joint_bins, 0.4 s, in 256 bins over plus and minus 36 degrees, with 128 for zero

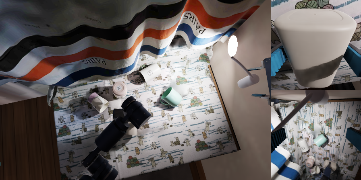R joints -87 -108 -109 108 -157 -66 -115, 380 -393 416, 29 0 -96, -96 1 -29, 91. L joints -123 -120 139 -64 -17 114 -45, 360 86 60, -18 3 -98, -27 -96 2, 67. Camera 298 76 1028, 24 -5 -97, -22 -98 0

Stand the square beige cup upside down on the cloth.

128 128 128 128 128 128 128 253 132 134 148 104 123 126 115 74
